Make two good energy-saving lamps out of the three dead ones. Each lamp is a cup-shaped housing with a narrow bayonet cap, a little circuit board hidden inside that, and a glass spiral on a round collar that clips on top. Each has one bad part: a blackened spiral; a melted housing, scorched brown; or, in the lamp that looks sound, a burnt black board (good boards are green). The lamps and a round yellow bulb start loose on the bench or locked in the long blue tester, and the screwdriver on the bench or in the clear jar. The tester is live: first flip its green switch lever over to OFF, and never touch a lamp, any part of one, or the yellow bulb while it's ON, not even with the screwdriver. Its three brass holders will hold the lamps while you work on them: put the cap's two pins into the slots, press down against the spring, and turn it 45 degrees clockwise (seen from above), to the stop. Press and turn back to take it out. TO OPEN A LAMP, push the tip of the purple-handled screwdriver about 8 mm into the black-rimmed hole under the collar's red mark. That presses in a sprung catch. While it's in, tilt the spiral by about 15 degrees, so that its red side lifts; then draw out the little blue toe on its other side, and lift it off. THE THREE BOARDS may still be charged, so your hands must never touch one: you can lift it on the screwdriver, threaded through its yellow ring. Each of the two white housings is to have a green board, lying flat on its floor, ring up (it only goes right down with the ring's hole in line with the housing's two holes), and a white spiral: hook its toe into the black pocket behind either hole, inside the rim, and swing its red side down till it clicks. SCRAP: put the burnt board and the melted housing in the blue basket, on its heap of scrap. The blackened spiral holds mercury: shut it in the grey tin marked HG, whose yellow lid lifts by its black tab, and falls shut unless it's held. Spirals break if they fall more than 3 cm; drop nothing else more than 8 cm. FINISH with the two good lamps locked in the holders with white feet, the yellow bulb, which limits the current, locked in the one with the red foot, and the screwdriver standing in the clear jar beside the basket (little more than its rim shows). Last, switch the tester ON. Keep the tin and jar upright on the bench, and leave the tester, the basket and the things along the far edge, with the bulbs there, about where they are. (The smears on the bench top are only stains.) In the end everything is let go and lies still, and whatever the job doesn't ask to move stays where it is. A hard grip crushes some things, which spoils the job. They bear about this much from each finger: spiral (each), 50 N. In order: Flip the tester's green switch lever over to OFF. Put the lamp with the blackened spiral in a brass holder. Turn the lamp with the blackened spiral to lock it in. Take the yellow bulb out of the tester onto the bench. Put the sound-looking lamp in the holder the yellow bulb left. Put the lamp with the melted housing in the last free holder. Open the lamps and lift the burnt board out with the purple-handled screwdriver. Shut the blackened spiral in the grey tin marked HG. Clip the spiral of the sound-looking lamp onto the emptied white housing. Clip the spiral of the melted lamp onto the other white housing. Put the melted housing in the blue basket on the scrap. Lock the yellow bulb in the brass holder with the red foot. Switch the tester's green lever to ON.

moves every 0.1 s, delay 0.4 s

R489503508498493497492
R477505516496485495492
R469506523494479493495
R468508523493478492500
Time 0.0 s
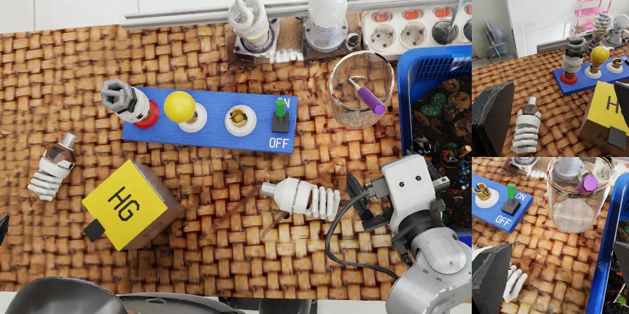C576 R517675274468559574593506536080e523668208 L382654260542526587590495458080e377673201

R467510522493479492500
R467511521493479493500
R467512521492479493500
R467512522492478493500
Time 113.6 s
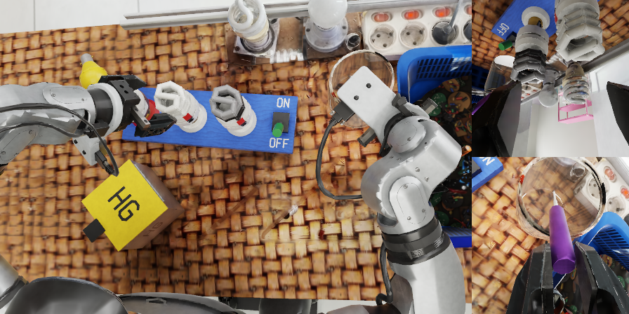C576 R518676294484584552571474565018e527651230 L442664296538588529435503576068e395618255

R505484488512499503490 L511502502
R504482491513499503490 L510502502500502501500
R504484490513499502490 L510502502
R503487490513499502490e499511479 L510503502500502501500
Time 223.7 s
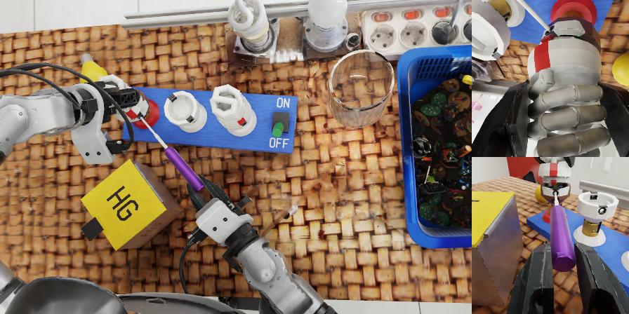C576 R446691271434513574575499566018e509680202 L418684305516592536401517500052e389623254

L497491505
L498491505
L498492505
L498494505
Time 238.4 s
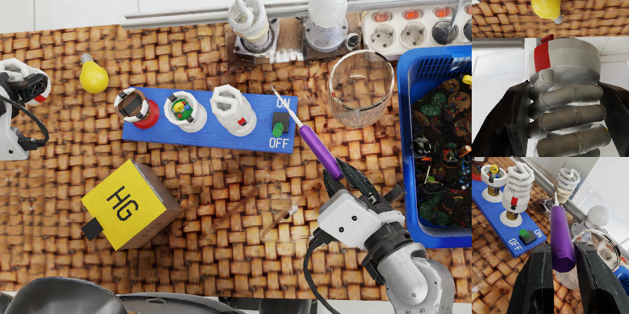C576 R502662272452539579569462561018e525634190 L390661307497583556400497498052e379618240

R524494507500507493490
R523494507500507493490
R523494507500507493490
R522494507500507494490
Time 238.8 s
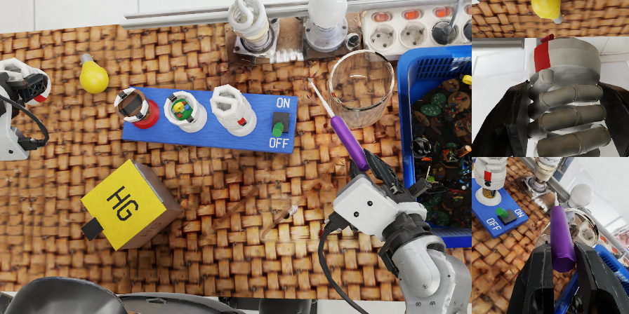C576 R510662275464547581570457557018e525632191 L390661307497583556400497498052e379618240

R520493506501506494490
R520493506501506494490
R520493506501506495490
R519493506501506495490
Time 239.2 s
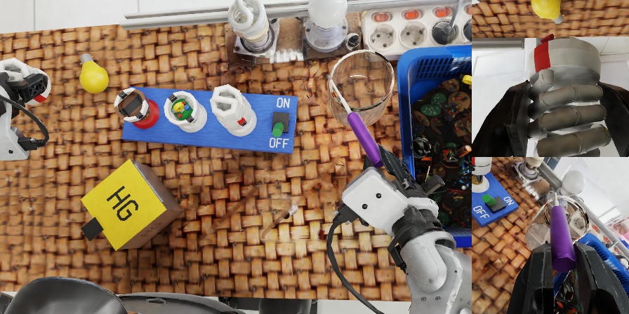C576 R515663276470551581570454555018e525631192 L390661307497583556400497498052e379618240

R517493505501505496490
R514492504502504497490
R511492504502504498490
R510492503502504498490
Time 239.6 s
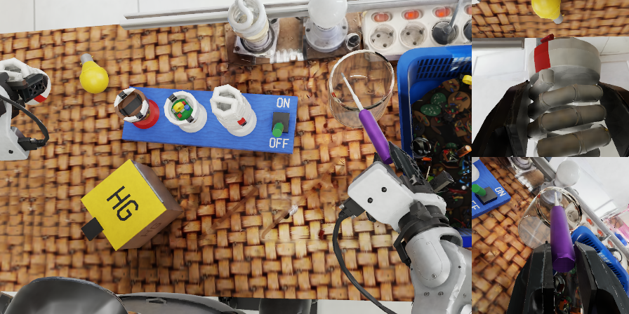C576 R518663277475554581569452554018e526630193 L390661307497583556400497498052e379618240

R509492503502503498490
R509492503503503498490
R508494503502503499490
R505496502
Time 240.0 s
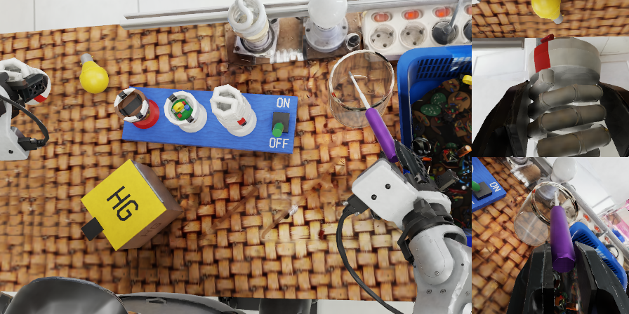C576 R519663277477555580569451553018e526630194 L390661307497583556400497498052e379618240

R503498501
hold
hold
hold
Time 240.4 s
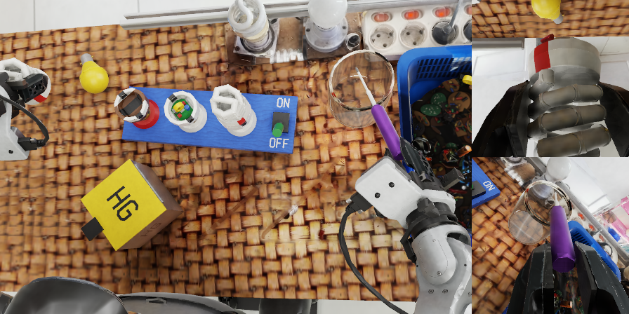C576 R521661278479554582570450551018e526630194 L390661307497583556400497498052e379618240

Re502515499
Re504530499
R499504498e505540501
R502511496496501499490e503540505
R501509497496500500490e502541509
R500508498497500500490e500543514
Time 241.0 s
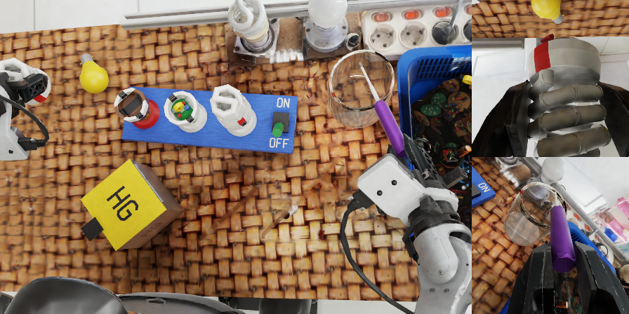C576 R521659279480551583570448549018e526632194 L390661307497583556400497498052e379618240

R500506498e499544518
R499504500e497545523
R498501502e495543528
R498499502e492541532
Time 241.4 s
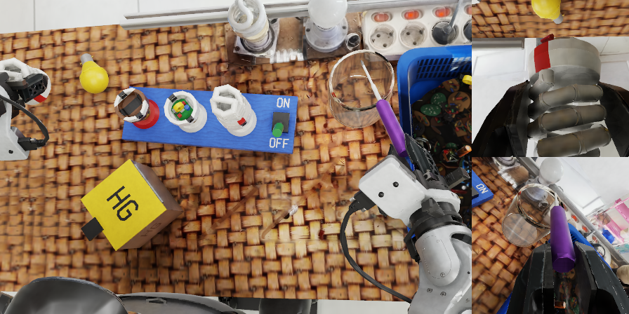C576 R522660279480552583570448549018e527645195 L390661307497583556400497498052e379618240

R497499502e490538534
R497498502
R497498502
R496498502
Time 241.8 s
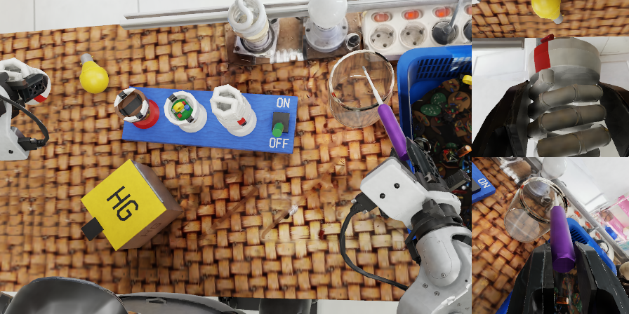C576 R523661278481554582570449550018e526658200 L390661307497583556400497498052e379618240

R495496503502499502490
R497497502
R498498501
hold
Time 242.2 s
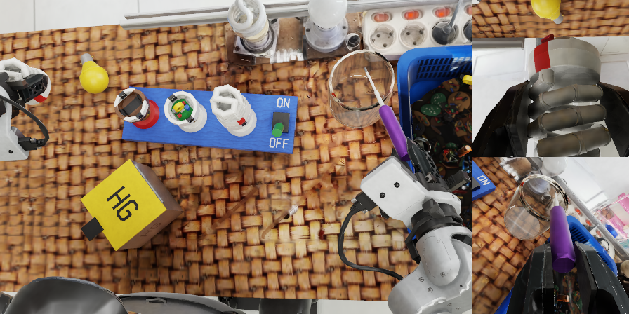C576 R523662278481554582570449550018e524664206 L390661307497583556400497498052e379618240

hold
hold
hold
hold
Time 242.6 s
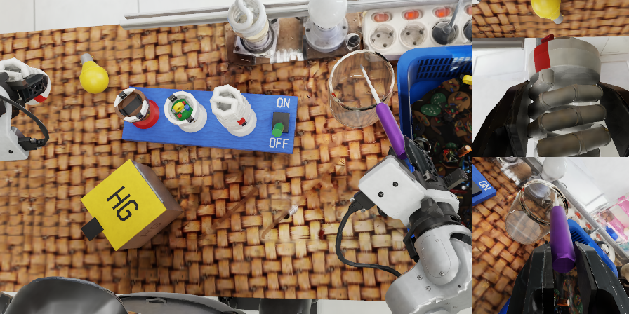C576 R522661278480553582570449550018e524666208 L390661307497583556400497498052e379618240

R498507507493500498490
R496513514487499497490
R496518519482500495490
R497521520480501496490
R497523520479502495490
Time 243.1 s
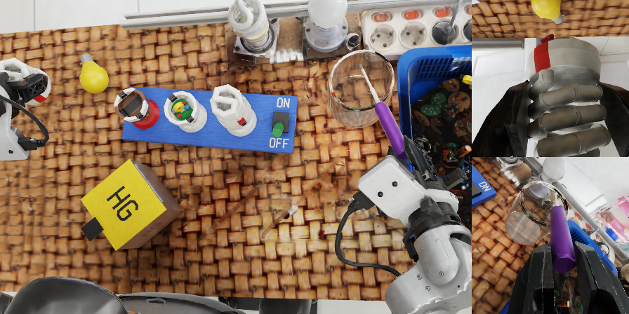C576 R522661279480554582570449550018e524665209 L390661307497583556400497498052e379618240

R497524521479502495490
R496527517481502497490
R498527513484502498490
R500524509488502498490
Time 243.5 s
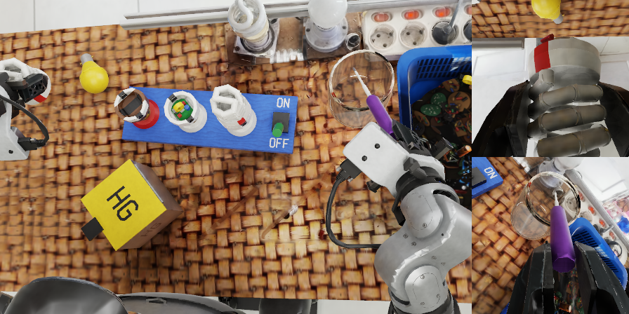C576 R519665285483569570566455560018e528657216 L390661307497583556400497498052e379618240

R501515506492502498490
R502511505495501498490
R503508505497501499490
R503506506
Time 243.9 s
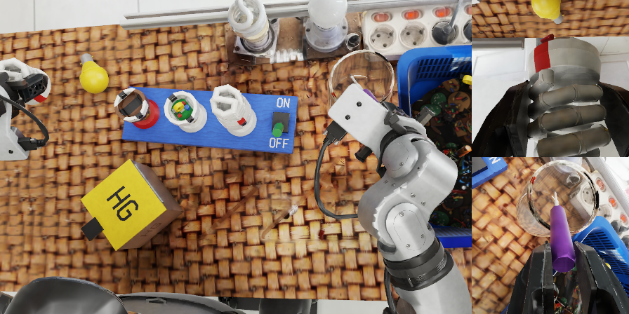C576 R517673292486582556564465568018e528650226 L390661307497583556400497498052e379618240

R501505506499501499490
R501503506
R501503507499501498490
R502503505
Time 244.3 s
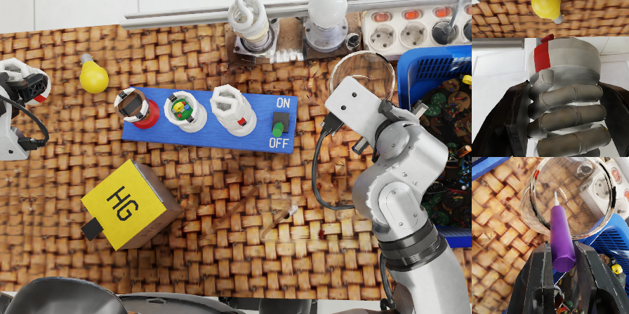C576 R517678293488586549564469571018e528649230 L390661307497583556400497498052e379618240

R502502503
R502500501
R502500501
R502500501
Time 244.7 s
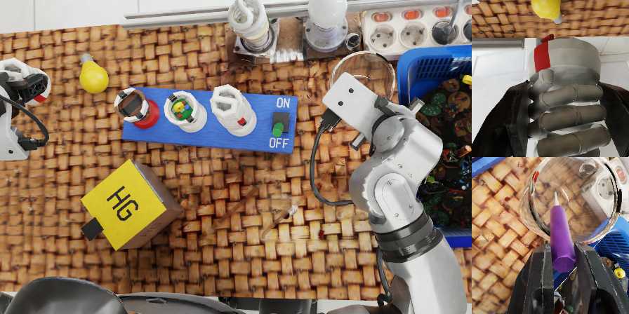C576 R516680294489587548563469571018e527650231 L390661307497583556400497498052e379618240

R502500501
hold
R501499500500501501514
R501499500500501500514
R500499501500500500511
R499498501
R499498501
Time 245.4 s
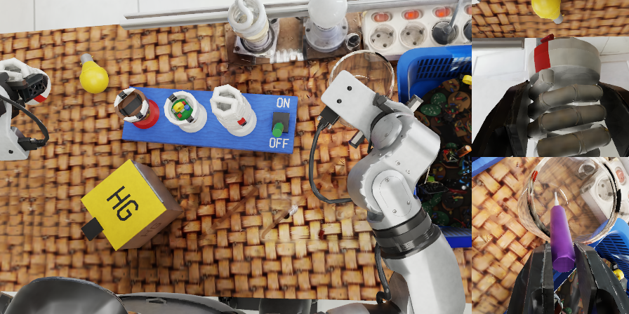C576 R516680295489587547563469571018e527650232 L390661307497583556400497498052e379618240

R500498501
R500498501
hold
hold
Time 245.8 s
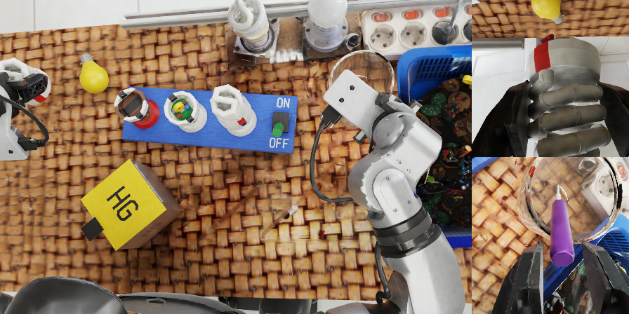C576 R517680295490588547564470570030e526650232 L390661307497583556400497498052e379618240

R501485495
R502471490
R489459491505497502540
R474457495508494506540
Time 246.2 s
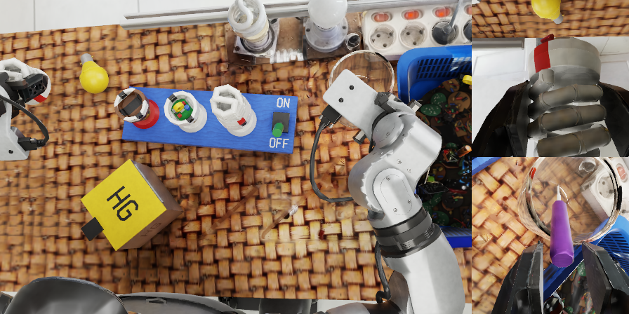C576 R517680295490588547564470571030e527649232 L390661307497583556400497498052e379618240

R464465501510492507528
R463473504510493507509
R464481506509493507500
R473488505506495505500e497499508
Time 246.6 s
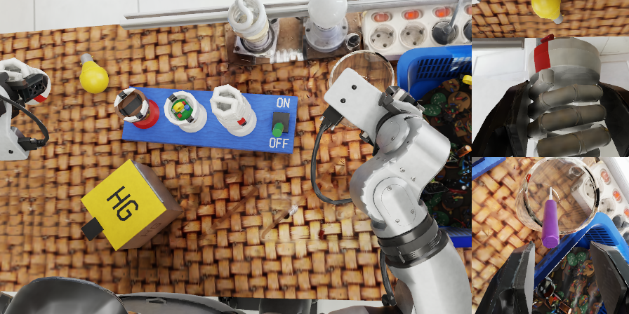C576 R516670293489586550563467571052e527645232 L390661307497583556400497498052e379618240

R478490504505496504500e497498507
R480493503504496503500
R480495503504496503500
R483496502503496503500
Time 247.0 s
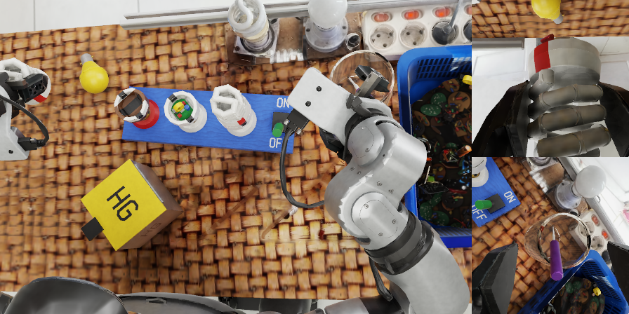C576 R504659295478577560559462571070e526644235 L390661307497583556400497498052e379618240

R487497502502497502500
R489498502501498502500
R490498502501498502500
R491501501500498502500
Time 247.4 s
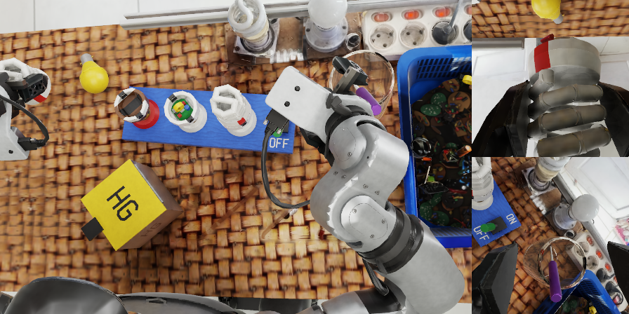C576 R497655297472572564557459571070e525644238 L390661307497583556400497498052e379618240

R491500501501498502500
R491499501
R493499501
R496501500
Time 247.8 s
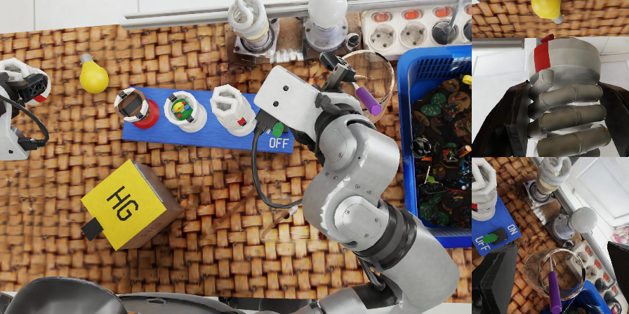C576 R493653298469569566556457571070e524644239 L390661307497583556400497498052e379618240

R497505499
R498505499
R498504499
R498504499
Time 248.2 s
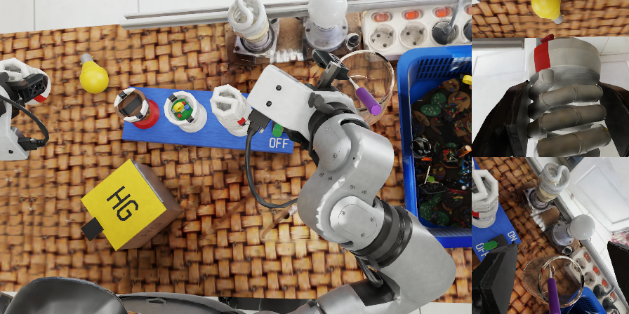C576 R491651298468567567556456571070e523644241 L390661307497583556400497498052e379618240

R498504500
R499502500
hold
hold
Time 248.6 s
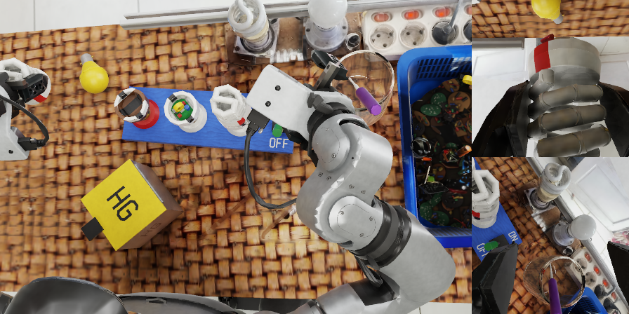C576 R491652298467567566556457571070e523644241 L390661307497583556400497498052e379618240

hold
hold
R500500500e500502499
R498501502501499501500e500502500
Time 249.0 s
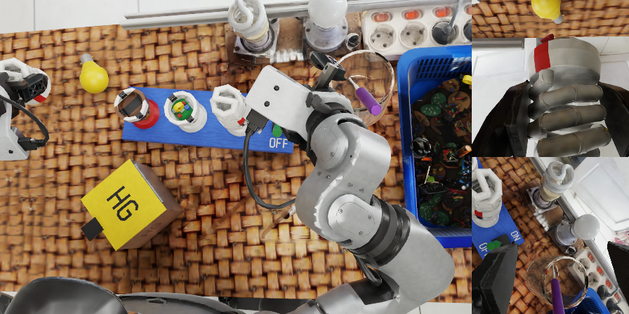C576 R491653298467568566555458572070e523645241 L390661307497583556400497498052e379618240

R496502505e499504502
R492504508501499503500e497505504
R489506510501498504500e496506506
R486506511501498505500e495506507
R483507513501498505500e493507508
R480508514501498506500e492507510
R476508516502498507500e491508510
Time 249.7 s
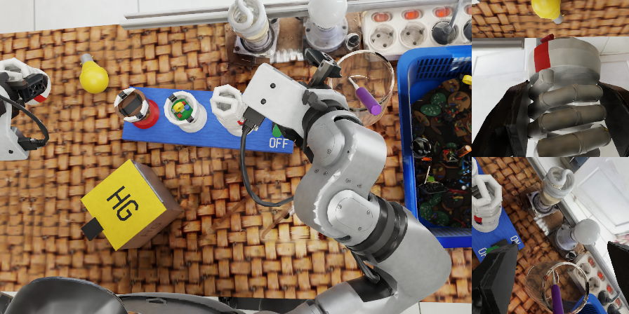C576 R489653300465566566556458572070e522646242 L390661307497583556400497498052e379618240

R473508516502498509500e489508511
R469508516501498510500e488509512
R466508515501498510500e486509513
R464508514501499511500e484508513
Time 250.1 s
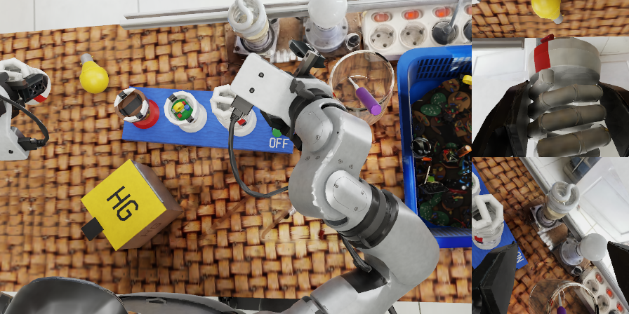C576 R483656304459563566557461572070e520648245 L390661307497583556400497498052e379618240

R462508513500500511500e483508513
R460507512500501512500e482507513
R458507510499502512500e480507513
R458508507498502512500e479507512
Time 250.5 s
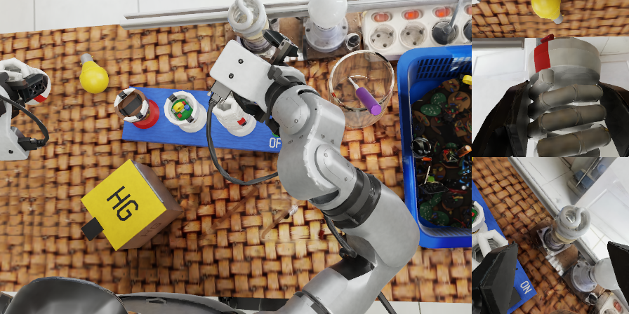C576 R474659309453558566560466572070e516651249 L390661307497583556400497498052e379618240

R457508505496503511500e478506512
R459507503495504511500e477505511
R459509501494505510500e476504510
R461510498493506509500e476504509
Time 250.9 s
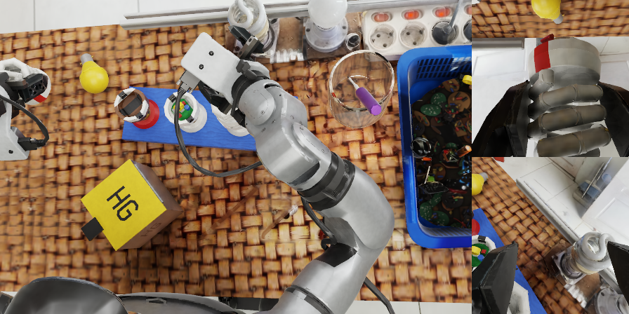C576 R461663314447552567566475571070e509654253 L390661307497583556400497498052e379618240

R463511496493507507500e476503508
R464512492491507506500e475503507
R467513490491507504500e475502506
R470513488490507502500e476501505
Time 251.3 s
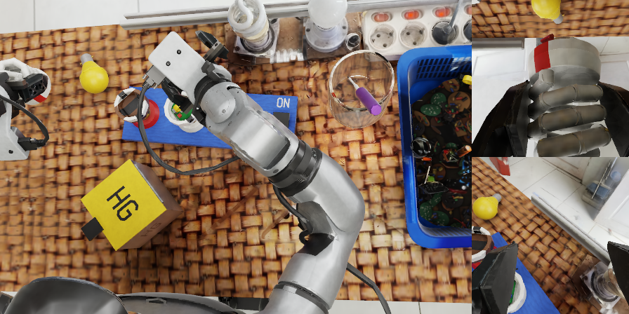C576 R446667315445550568573488568070e500657257 L390661307497583556400497498052e379618240

R473514486490507501500e476500504
R475515484489507499500e477500503
R478515483489507498500e478500502
R480514482490506496500e479499501
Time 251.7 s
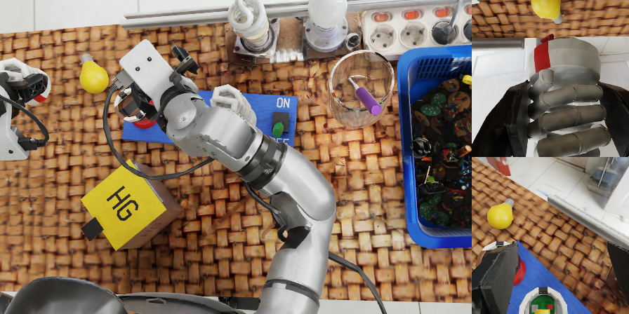C576 R435672314449553567579498562070e493658259 L390661307497583556400497498052e379618240

R484513481491506496500e481499500
R487512481492505495500e483499499
R489511482492504495500e484499499
R490509483493503495500e485499499
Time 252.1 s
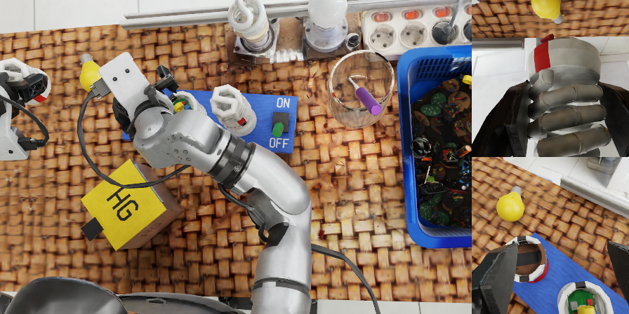C576 R427678309456562565584503554070e485658260 L390661307497583556400497498052e379618240

R492507485494502495500e488499499
R494505487495502496500e490499499
R494503489497501497500e493499499
R495501492e495499500
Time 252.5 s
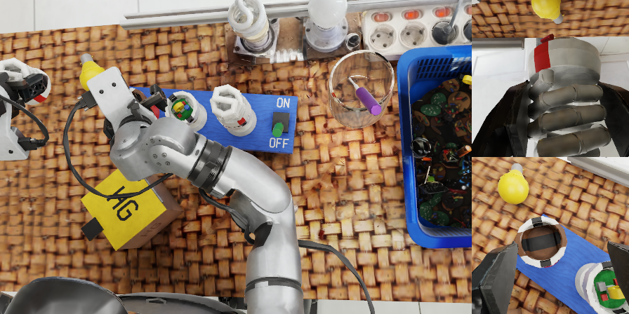C576 R424683303466571561588502547070e479658260 L390661307497583556400497498052e379618240

R495499495e497499500
R495498496
R495497496
R495497496
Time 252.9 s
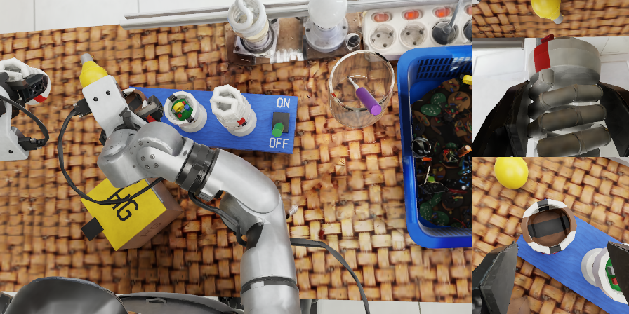C576 R423686299473577558590499543070e475658260 L390661307497583556400497498052e379618240

R495497496
R495497497
R497498498
hold
hold
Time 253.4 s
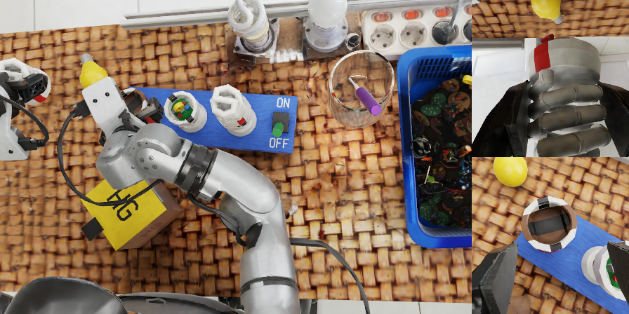C576 R422686299474577558590498543070e475658260 L390661307497583556400497498052e379618240

hold
hold
R499503503
R498506505
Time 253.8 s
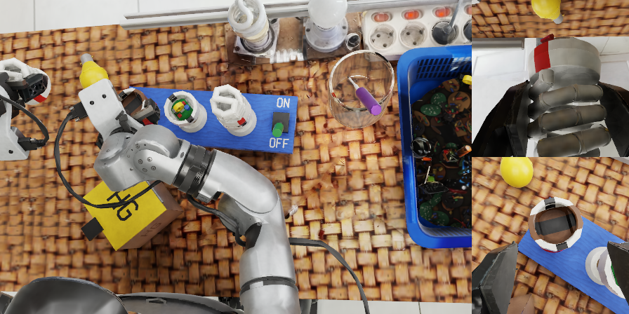C576 R421685298472577558590499544070e474658260 L390661307497583556400497498052e379618240

R497509507
R498510509
R499508508e492505496
R499507508e492506496
R500508509
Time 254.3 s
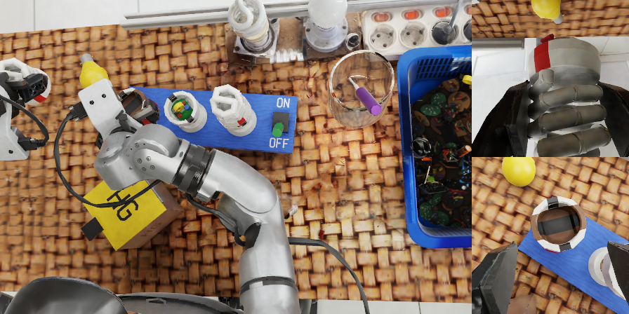C576 R421686298472577557589500545070e474658259 L390661307497583556400497498052e379618240

R501510510
R501511509
R500508507
R499508507
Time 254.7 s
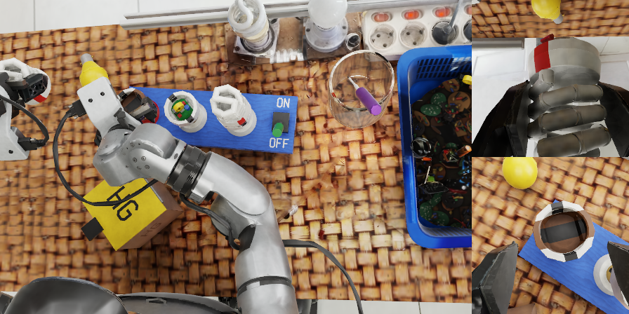C576 R419688300471577557589500545070e472659259 L390661307497583556400497498052e379618240

R498508507500500500500
R498509508
R498510508
R500508508
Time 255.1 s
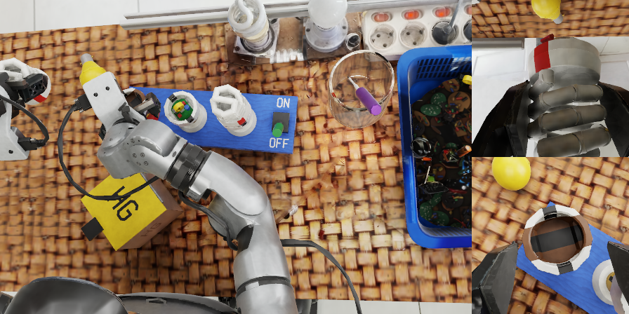C576 R419692303472577557590500544070e471659258 L390661307497583556400497498052e379618240

R501505506502501499476
R501502503502500499476
R501501503501500499485
R501501502501500499489
